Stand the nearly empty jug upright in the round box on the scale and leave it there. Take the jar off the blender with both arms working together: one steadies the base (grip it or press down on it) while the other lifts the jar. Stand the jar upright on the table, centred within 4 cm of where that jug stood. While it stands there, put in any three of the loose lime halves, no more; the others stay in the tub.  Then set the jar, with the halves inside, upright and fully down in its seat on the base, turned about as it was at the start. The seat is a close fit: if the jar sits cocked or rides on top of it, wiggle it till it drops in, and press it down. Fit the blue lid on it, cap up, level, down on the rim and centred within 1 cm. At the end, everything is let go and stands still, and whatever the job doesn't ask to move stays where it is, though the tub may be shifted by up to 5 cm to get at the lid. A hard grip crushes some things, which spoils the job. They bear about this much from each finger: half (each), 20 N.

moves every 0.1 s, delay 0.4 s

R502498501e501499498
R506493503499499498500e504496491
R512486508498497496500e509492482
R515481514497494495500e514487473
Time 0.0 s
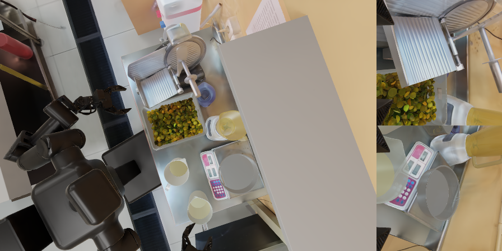C587 R523762134550558564579500438103e409742109 L426763301578559520526499403104e318722226

R518478520497493495500e520482466
R518476527496492495500e525476461
R515477535496490496500e530471460
R510480543496488497500e536466460
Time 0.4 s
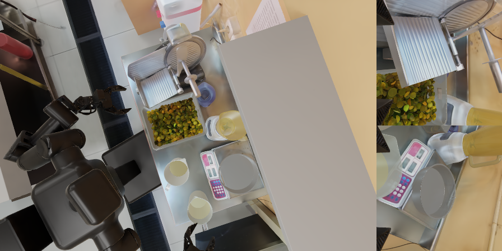C587 R527758136551556565580496440103e412740104 L426763301578559520526499403104e318722226

R503487549495488499500e541461463
R495494554494487502500e545458467
R486502557494487504500e550456474
R478509556493487505500e551455481
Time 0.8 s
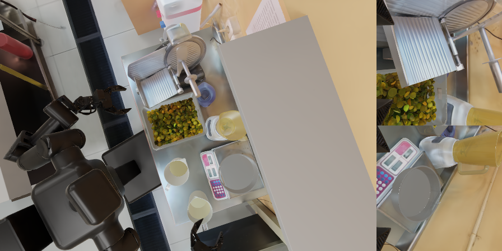C587 R534748148548555568586488449103e422730089 L426763301578559520526499403104e318722226

R469518552492487507500e552456488
R462523546491488508500e552458496
R457528538490489509500e550461502
R455529530489490509500e547466508
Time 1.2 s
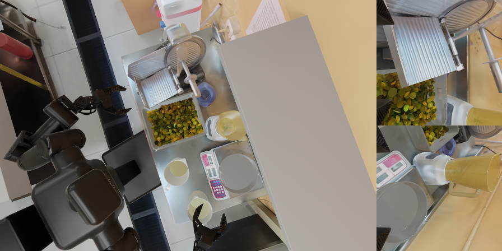C587 R533745170535560572593488465103e441713077 L426763301578559520526499403104e318722226

R456529522489491508500e543471512
R459525515490492506500e536476513
R464522509491494506500e529481513
R473517505493495504500e521487511
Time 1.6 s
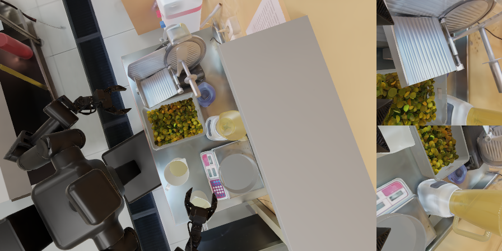C587 R520752186520570569597494478103e459699075 L426763301578559520526499403104e318722226

R484511502496497502500e512493507
R492505500e504497502
R497501499
hold
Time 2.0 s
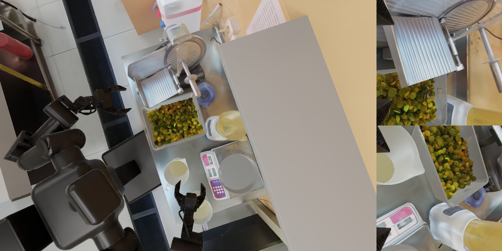C587 R504762194505580559599502489103e474688080 L426763301578559520526499403104e318722226

hold
hold
R499501500500499500460
R499502500500499500460
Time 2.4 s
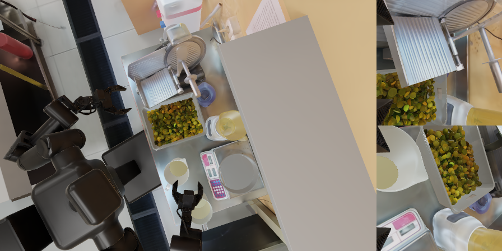C587 R501764194503582557600503490103e476687082 L426763301578559520526499403104e318722226

R500513504500500501460
R500524506500500501464
R499540507499500501479
R498550509499500501488
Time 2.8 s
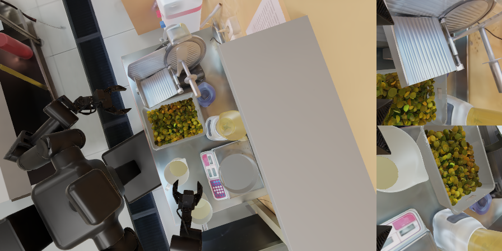C587 R501764194503582557600503491091e477687082 L426763301578559520526499403104e318722226

R495547505
R495539502
R497528502
R498521501
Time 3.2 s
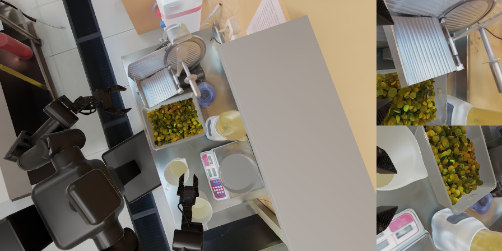C587 R502774198504581559600502491049e483685086 L426763301578559520526499403104e318722226

R499511500
R499505499
hold
hold
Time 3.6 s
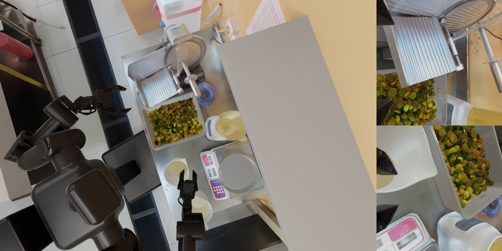C587 R501787200503581558600503491046e491684093 L426763301578559520526499403104e318722226

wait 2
R501501500500500500460
R501501500500500500460
R500501499500500500463
R499500500500500500482
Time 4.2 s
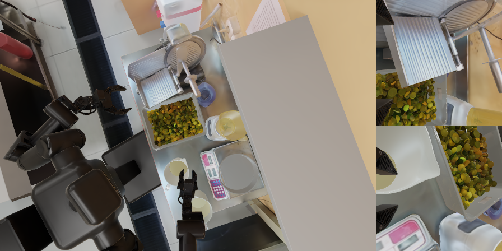C587 R501789200502582558600504491046e492684095 L426763301578559520526499403104e318722226

R500500500500500500492
R500500500500500500492
R500500500500500500492
hold
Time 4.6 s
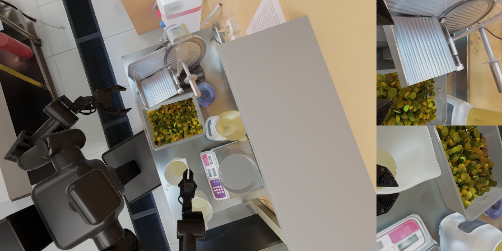C587 R501789200502582558600503491009e492684095 L426763301578559520526499403104e318722226

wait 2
R500492500 L505500499
R500484500 L510501498500501500500
R508461502501501499492 L523501496500503498500e495501528
R516444503501502499492 L533501495501504498500e496505539
R534438503503504498492 L542504491501506499500
R546441501503506497492 L550502489500507498500
R555446498502508497492 L554500489500506497500
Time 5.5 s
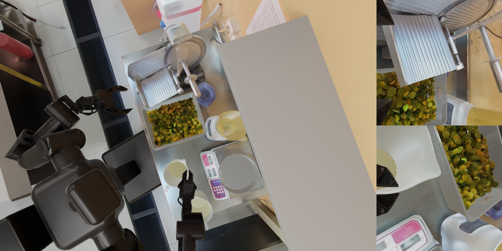C587 R500786198502583556599504491009e490684093 L429763300579558520526499403104e319724230

R557447498502508497492 L555498490501505497500
R560452496501510497492 L555497488501504498500e537529543
R561455496501510498492 L555495488501504498500e543527540
R563462494501512498492 L555495488501504498500
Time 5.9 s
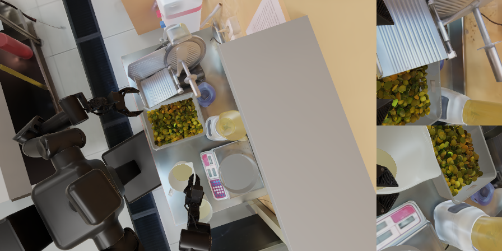C587 R509768197504583556599505486009e485682088 L442765298580558516520499402104e321729243

R566468493501514498492 L555494488
R568478491501515498492 L555493487
R569484491501516498492 L556492486500501499500
R568492490501517499492 L555492485500500500500
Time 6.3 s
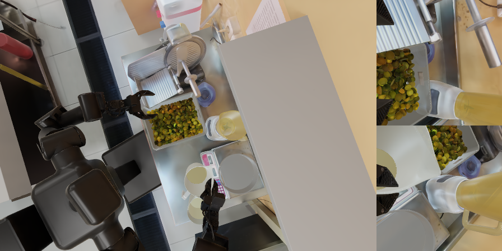C587 R534749194513583555596504471009e487677090 L465767293581557512515499401104e337742260

R568497490500517500492 L555489485500499500500
R563514490500514500492 L555489484500498500500
R557529491500511499492 L555489483500498500500e564502500
R538542491499506500492 L552490482499499501500e557497501
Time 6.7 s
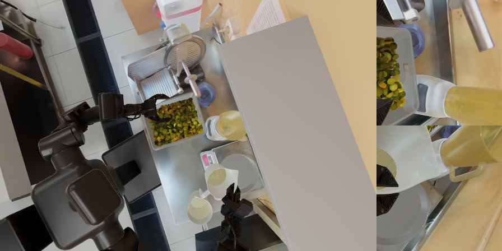C587 R558742191524582552588503453009e492671096 L482767289581558511514499401104e357751266

R524544494 L547491485500499501500
R513535498 L539491488500499500500
R508525498 L531494488499499500500
R504516501 L521496493
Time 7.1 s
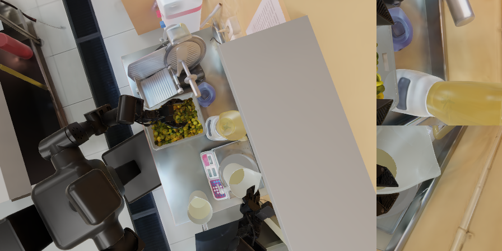C587 R585748186535581546577503436009e500670107 L504765282579560514518500402104e384755266

R502512501 L514497494e512494509
R501506501 L506498498e504495512
L501500503
hold
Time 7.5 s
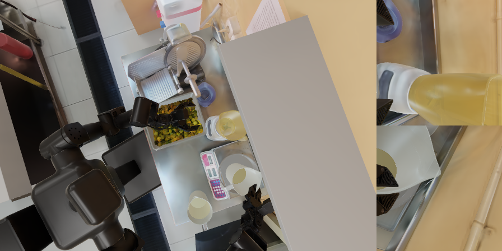C587 R590760185535582545576503435009e504674112 L517764278578561516520500402104e399753264

hold
hold
R500501501500500500535
R500501501500500500535
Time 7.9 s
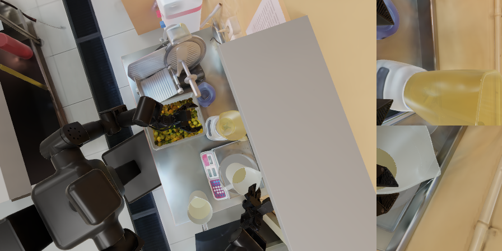C587 R591763185535582546576503435009e504675113 L521763277578561516520499402104e401752266

R500498501500500500529 L501501500
R500494500500500500512 Le498496513
R499477499 L504504496500501500500e494495519
R498461498 L507509497502502499500
R496443509501503500500 L512514488501505497500
R491436518501505500500 L515519483500506497500
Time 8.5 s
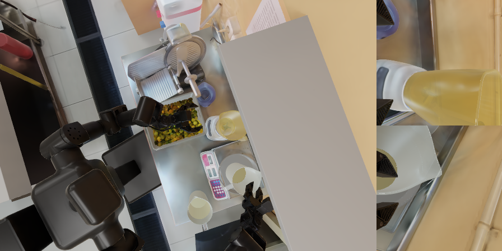C587 R590763185535582545576503435040e504674113 L521763276578561515520499402104e401752267

R483443539502509501500 L517526480500507496500
R477457553501514502500 L520527477500508495500e495496512
R471469559500514503500 L520529480501508497500e501495509
R471473559500514503500 L521527485501506498500
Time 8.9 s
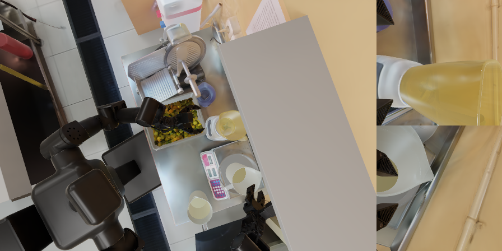C587 R588749185535583543574504432042e503669112 L525766273581558512516500401104e399750272

R470478560500516504500 L523521490500504498500
R468484562500516504500 L522519491499502498500
R468490562499516504500 L523516496
R467493562499516505500 L522517497
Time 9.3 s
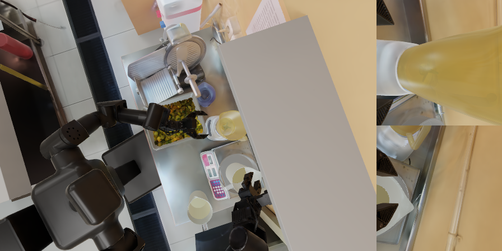C587 R579733205540584536557508418042e504663119 L534775265585552504504500400104e398749275

R470496556500513504500 L520512499
R475498549500512503500 L517509499e516492503
R483500532500508502500 L511505500e511492506
R488499522500504501500e503515519 L507503503
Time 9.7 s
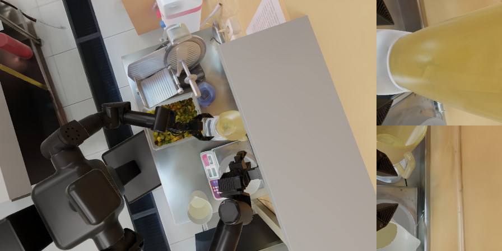C587 R569727225543587526536510407042e507659133 L542782263587550501501500400104e403748273

R496499508e504515507 L503502504
R496501506 L501501501
hold
hold
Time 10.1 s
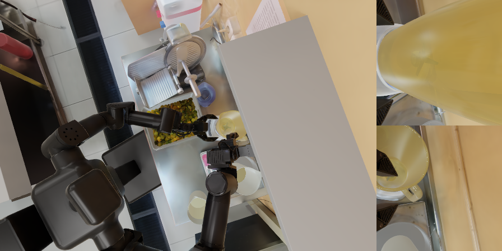C587 R558726245543589518518511402042e508658151 L549786262587550501501500400104e409746273

hold
hold
L499501502
L499501502
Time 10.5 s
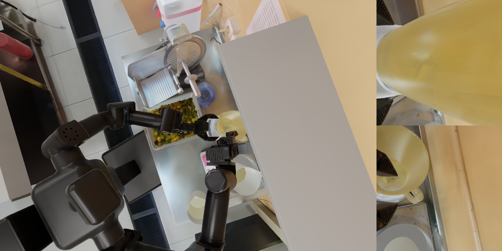C587 R557726246542589518517511402042e508661152 L549786262587550501501500400104e410746273

hold
hold
hold
R502508501
